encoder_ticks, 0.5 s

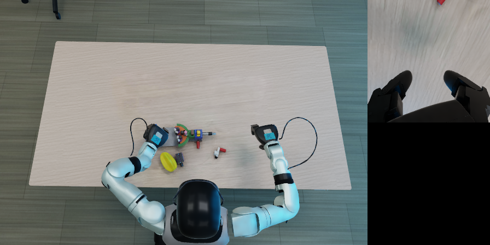R joints -28 -68 18 8 -29 -4 13, 320 -264 147, 1 1 -100, 90 44 1, 48, tips -13 53 128, -13 110 126, -47 42 56. L joints -86 68 -115 -13 16 39 23, 328 179 108, 25 24 -94, 69 -72 0, 21, tips 11 64 126, 10 93 129, 46 40 54. Camera 59 57 1200, 30 0 -95, 3 -100 1
1734,1278,2252,2144,1719,1998,2190,48,-13,53,128,-13,110,126,-47,42,56,1064,2818,742,1898,2234,2489,2307,21,11,64,126,10,93,129,46,40,54

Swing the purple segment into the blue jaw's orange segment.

1734,1278,2252,2144,1719,1998,2190,54,-13,53,128,-13,109,126,-47,42,56,1061,2819,743,1893,2235,2491,2302,24,10,65,126,10,93,128,46,40,54
